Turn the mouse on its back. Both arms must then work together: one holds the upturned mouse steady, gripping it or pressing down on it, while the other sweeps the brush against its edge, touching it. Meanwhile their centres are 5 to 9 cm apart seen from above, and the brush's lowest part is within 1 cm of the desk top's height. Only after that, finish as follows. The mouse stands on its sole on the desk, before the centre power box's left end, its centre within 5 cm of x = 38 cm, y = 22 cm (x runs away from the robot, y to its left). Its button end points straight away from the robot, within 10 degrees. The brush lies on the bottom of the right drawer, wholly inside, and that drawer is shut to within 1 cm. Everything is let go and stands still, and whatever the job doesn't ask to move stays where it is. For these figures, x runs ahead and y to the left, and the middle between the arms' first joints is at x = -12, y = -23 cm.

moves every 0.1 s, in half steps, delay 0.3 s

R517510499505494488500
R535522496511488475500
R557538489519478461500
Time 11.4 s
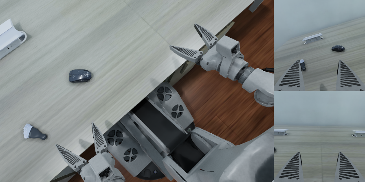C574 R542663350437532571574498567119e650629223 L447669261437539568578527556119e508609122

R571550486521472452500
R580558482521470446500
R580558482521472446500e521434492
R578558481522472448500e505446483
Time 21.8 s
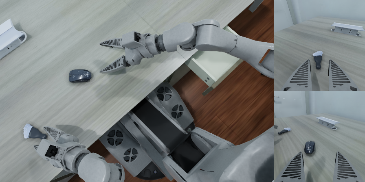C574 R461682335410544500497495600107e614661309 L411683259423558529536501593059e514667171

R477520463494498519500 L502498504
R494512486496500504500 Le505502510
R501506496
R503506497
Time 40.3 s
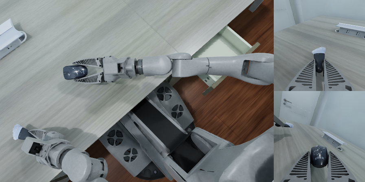C574 R438683322402522501493464593059e606665305 L400685260423558527533500594024e511671183

R543498485537496501490 L532496518499524499490
R542498489538496502490 L534496516497524500490
R543496490538498502490 L533498514497524500490
R542498489537498501490 L535498515499524499490
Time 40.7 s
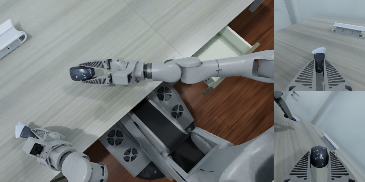C574 R446680319402519505492436577058e616662307 L402684262426559533540499591024e510669179

R542502492538498499490 L535498515499524499490
R539506495540500498490 L534498516497526500490e470458425
R539508495538500496490 L534498516499526501490e465448418
R539506495538502496490 L530498511497524500490
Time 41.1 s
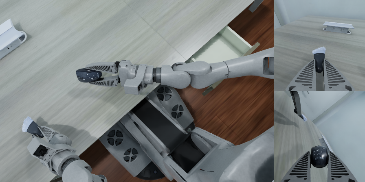C574 R454678317401515507492417555058e624658308 L408683265432559544554500584024e506665168

R538508496538502496490 L536500513499524499490
R537508495538502496490 L536498516499524499490e466436433
R538506496538502496490 L536498516499524499490e459426429
R538508496538502496490 L530502511497524500490
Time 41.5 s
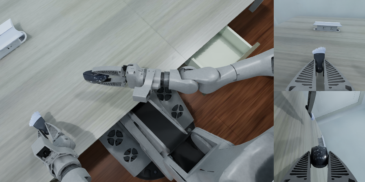C574 R460678315402513511490405529058e630655309 L414682268441559555568500574024e501657155

R538510496537502495490 L536502513497524500490
R538510496537502495490 L538502512496524499490
R538510496538502496490e527492481 L540500512494524498490e463436467
R538510496538502496490e526494480 L544500507491522498490e454434473
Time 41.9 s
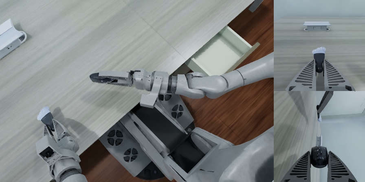C574 R466678314402511514490401505058e634652309 L420681271449559563578500563024e495646145

R538516496537504495490 L550502504487520497490
R538514496537504495490 L554500502486520495490
R538512496537504495490 L547496501486518498490e445442499
R535514499538504493490 L544494502484518500490e439424497
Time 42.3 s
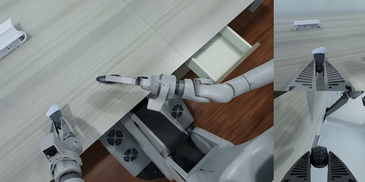C574 R473677312402507517488404473058e639650306 L429680273461563567587501549024e488635139

R531518501538504493490 L545502497483518498490
R526522501536504492490 L542500497483518498490
R523522501536504492490 L542498497483518498490e446420513
R521520500538504493490 L538496499484518500490e449408516
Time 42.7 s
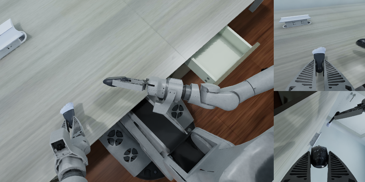C574 R479678310402504520486414451058e643649304 L438679274471569566592502539024e480626139

R523520499538504493490 L547502499484518497490
R523522499536504492490 L548502497484516497490
R521520500536504492490 L544498499484516500490
R520518502536504492490 L541496502484518500490
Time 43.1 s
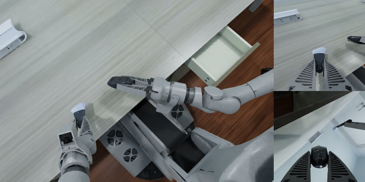C574 R483681310403502523482435426058e644649302 L449679274482578561597503525024e469610142

R520520502538504493490 L540494503486518498490
R520520499538504493490e507506474 L541494502486518498490
R520522499536504492490e508506475 L547496504486518498490
R522526496535504491490 L552504517487516497490
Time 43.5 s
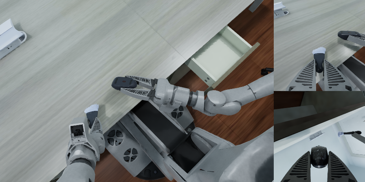C574 R487683309403499525478458412058e645650299 L459679273491584553599502513024e461599149

R523522499536504492490 L554514527490514496490
R518540500528504495490 L527496551499510504490
R513554501517504496490 L519488563502506507490e437550577
R509550502510502498490 L518484567505506507490e439556577
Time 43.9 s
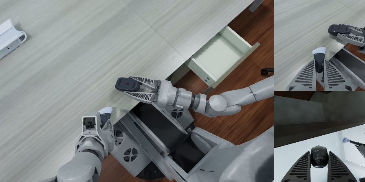C574 R490685308403496526475485404058e645651296 L470683272501590544600498503024e455590158

R507538501508502499490 L520480568505508507490e446550573
R504524498 L517478563506508508490e457534566
R501514501 L508476555509506508490e472518547
R501508501 L505482539507502504490
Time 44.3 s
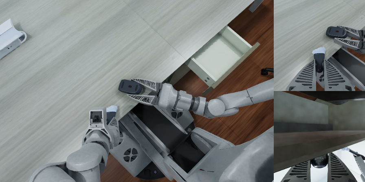C574 R492694308404495527473499404058e644654293 L474687276502591541600497503024e449596165

R503510503 L506498521
R503512503 L508500515
R503514503 L506502514e492488515
R501514501 L505502510e492480512
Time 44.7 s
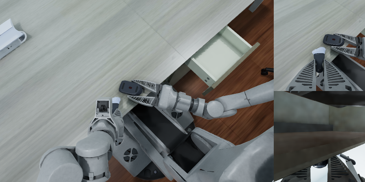C574 R492696308404494527473500404058e642656291 L476685283500590544600500500024e444600174

R501514501 L498490514
R504514501 L506498511
R504514501 L508502509
R504514501 L505500507
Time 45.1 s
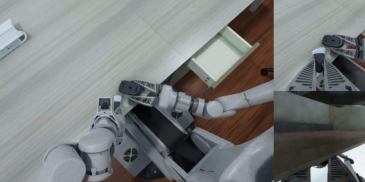C574 R492696308404493527473499404058e642656290 L477686285500590544600500500024e442600176

R504514501 Le497490503
R504514501 Le497488503
R504512501 L499492504
R504512501 L503496503
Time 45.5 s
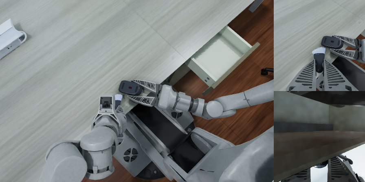C574 R492696308404493527473499404058e642656290 L478686286500590544600500500024e442601178

R504514501 L507502498
R504514501 L505502497
R504512501
R504512501
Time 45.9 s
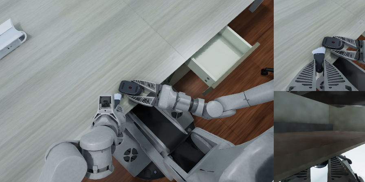C574 R492696308404493527473500404058e642656290 L477686287500590544600500500024e442600178

R504514501
R504514501
R504512501 L501514508
R504512501 L501528520
R504512501 L510524525
R504512501 L511516523
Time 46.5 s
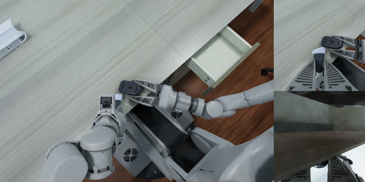C574 R492696308404493527473500404058e642656290 L478686287500590544600500500024e441600178

R504512501 L515506516e489498530
R504512501 L518500510e490484523
R503514500 L515488508
R501514499 L520490502
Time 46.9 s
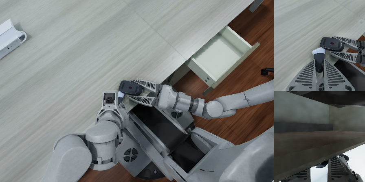C574 R492696308404493527473500404058e642656290 L480691290501590544600499500024e440605183

R501514499 L504494501
R503514497 L485496505e498476493
R503512497 L469498508e499470492
R503512497 L457492513
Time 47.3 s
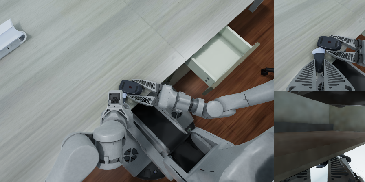C574 R492696309404493527473500404058e642656290 L483691290500590543600501500024e439603185

R503512497 L482496505
R503512497 L511498496
R503512497 L528500490
R503512497 L532500491
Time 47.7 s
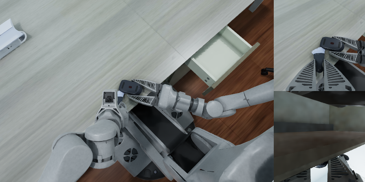C574 R492696309404493527473500404058e642656290 L479691291501590544600499499024e439600184

R503512497 L521500494
R503512497 L499500501e498486506
R503512497 L485500505e497480500
R503512497 L474492514
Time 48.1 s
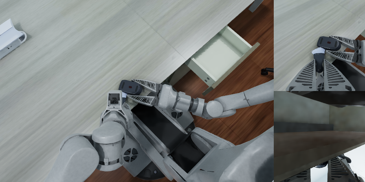C574 R492696309404493527473500404058e642656290 L483690290500590544600500500024e439600185

R503512497 L481498510
R503512497 L483498507
R503512497 L485498505
R503512497 L482498505
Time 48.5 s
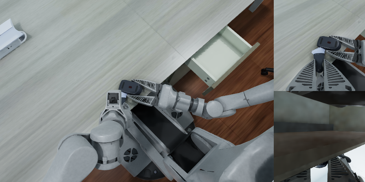C574 R492696309404493527473500404058e642656290 L482691290501590544600499499024e439598185

R503512497 L482498505
R503512497 L482498505
R503512497 L483498504
R503512497 L487498502e500486500
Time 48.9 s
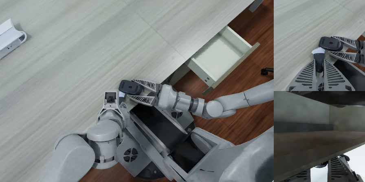C574 R492696309404493527473500404058e642656290 L480691291501590544600499499024e439597184

R503512497 L492500501e499488501
R503512497 L492494509
R503512497 L498498506
R503512497 L499500507
